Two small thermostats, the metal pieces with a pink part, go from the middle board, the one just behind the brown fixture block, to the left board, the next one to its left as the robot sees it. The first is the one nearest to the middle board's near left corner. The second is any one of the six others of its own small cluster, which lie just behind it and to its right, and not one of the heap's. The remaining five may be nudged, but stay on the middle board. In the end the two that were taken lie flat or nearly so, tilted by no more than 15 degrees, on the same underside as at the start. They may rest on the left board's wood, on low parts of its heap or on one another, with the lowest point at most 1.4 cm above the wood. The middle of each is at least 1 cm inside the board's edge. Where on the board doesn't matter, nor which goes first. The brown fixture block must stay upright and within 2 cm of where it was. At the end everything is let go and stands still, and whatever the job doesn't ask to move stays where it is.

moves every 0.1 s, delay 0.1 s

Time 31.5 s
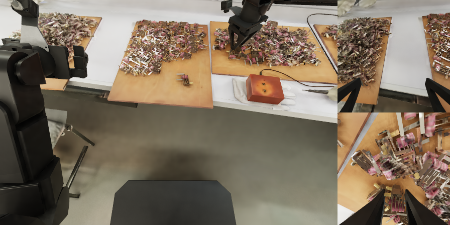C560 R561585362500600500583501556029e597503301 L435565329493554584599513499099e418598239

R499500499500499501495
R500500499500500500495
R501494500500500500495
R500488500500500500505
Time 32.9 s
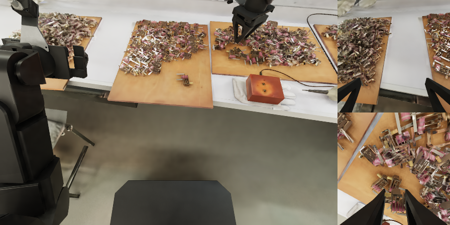C560 R561577362500600500582500557029e598499299 L435565329493554584599513499099e418598239

R499495501
R500498501
hold
hold
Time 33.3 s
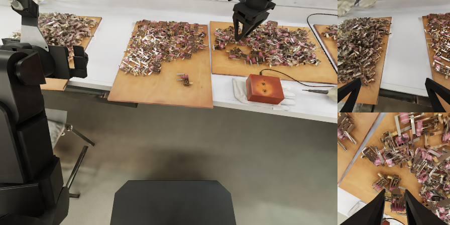C560 R561576362500600500583500557029e598498299 L435565329493554584599513499099e418598239

R490500495
R480500490
R467501484
R461501483499497501500
R461502484499496501500
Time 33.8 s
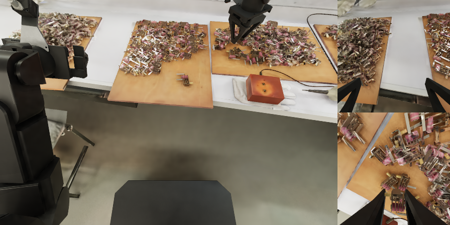C560 R555577357500600499585501553029e597498300 L436565329493554584599513499099e418598239

R459501484500496500500
R460501482500497500500
R461501482500496500500
R460501482500496500500
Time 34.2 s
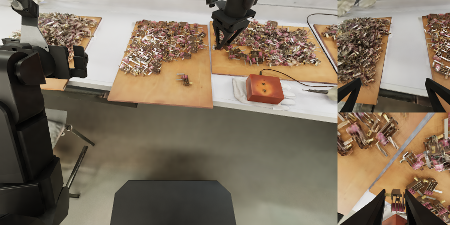C560 R543577353500600499585501553029e593497301 L435565329493554584599513499099e418598239

R459501482500497500500
R461501483500496500500
R464507484500496500500
R470512486
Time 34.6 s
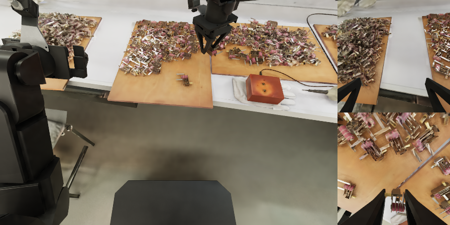C560 R529577347500600500584500554029e586497304 L435565329493554584599513499099e418598239

R474515486
R478517486498497500500
R485515488498498500500
R490515492
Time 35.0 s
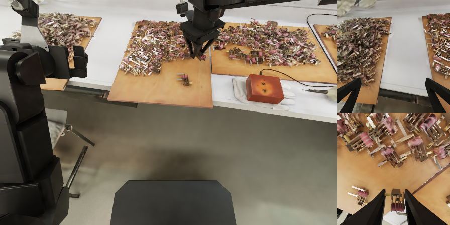C560 R523580345500600501584500555029e582498306 L435565329493554584599513499099e418598239

R493515494
R494517495
R494517496
R495516496
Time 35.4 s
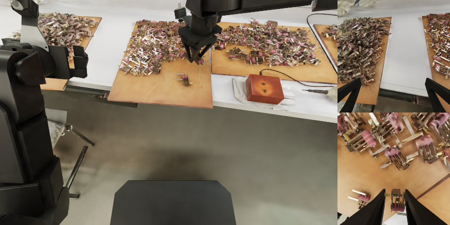C560 R522583344499600500584501555029e581500307 L435565329493554584599513499099e418598239

R496516496
R496516497
R497515497
R497512497
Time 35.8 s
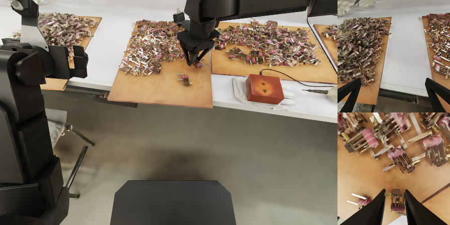C560 R521585343498600500583502555029e581502307 L435565329493554584599513499099e418598239

R499510499
R498509499
R498509499
R498509499
R499507498
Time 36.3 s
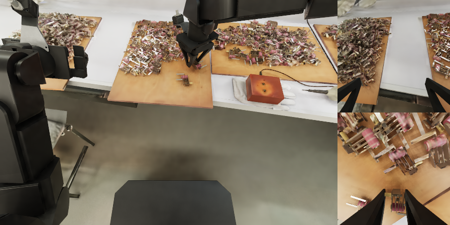C560 R521587342499600499583501556029e580503307 L435565329493554584599513499099e418598239

R500504500
hold
hold
hold
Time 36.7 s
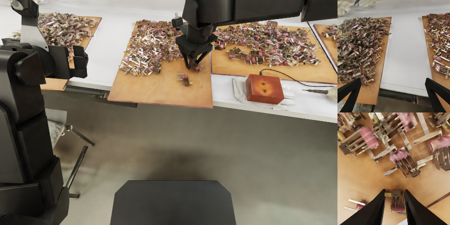C560 R521588342499600499583501556029e580503308 L435565329493554584599513499099e418598239

hold
hold
R500500500500499500522
R500499500500500500522
R500498500500500500514
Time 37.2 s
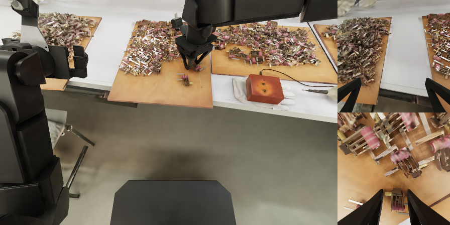C560 R520588342499600499583501556042e580504308 L435565329493554584599513499099e418598239

R500498500
R500482500
R500467500
R503448494
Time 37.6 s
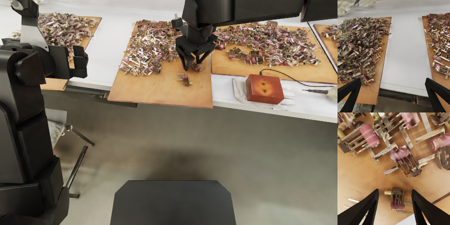C560 R521587342501600498583501556050e580502307 L435565329493554584599513499099e418598239

R505436487
R508445478
R511458476
R506477482
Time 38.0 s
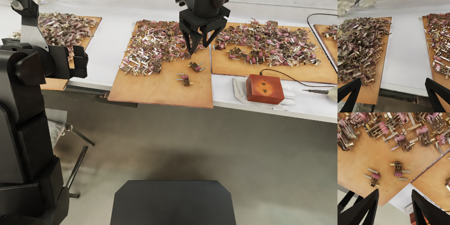C560 R523568338501600500583500555050e584491303 L435565329493554584599513499099e418598239

R502487492
R500492497
R501493498
R501492498
R501493498
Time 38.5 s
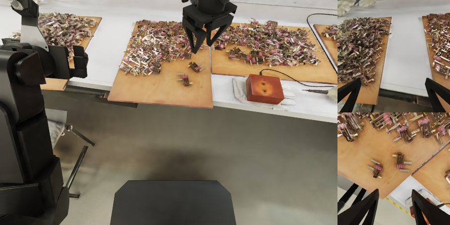C560 R523565335500600499582500557050e587488301 L435565329493554584599513499099e418598239

R501493499
R501496500
R500498499
hold
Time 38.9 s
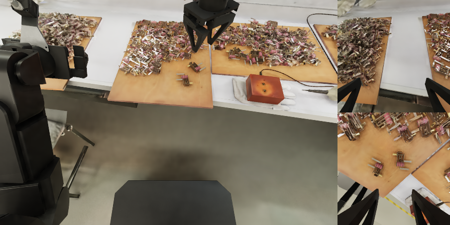C560 R524564334499600500582501557050e588487301 L435565329493554584599513499099e418598239

hold
hold
hold
hold
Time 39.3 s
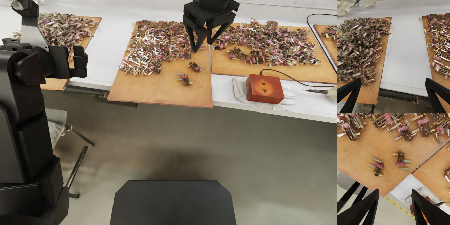C560 R524563334499600500582501557050e588487301 L435565329493554584599513499099e418598239

hold
hold
hold
hold
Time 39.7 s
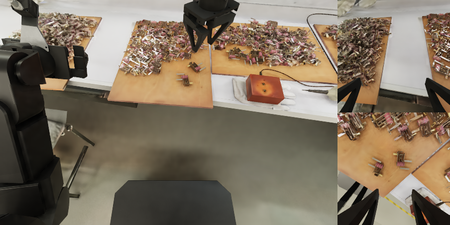C560 R524563334499600500582501557050e588487301 L435565329493554584599513499099e418598239

hold
hold
hold
hold
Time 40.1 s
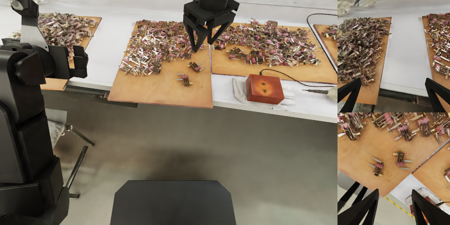C560 R524563334499600500582501557050e588487301 L435565329493554584599513499099e418598239

done
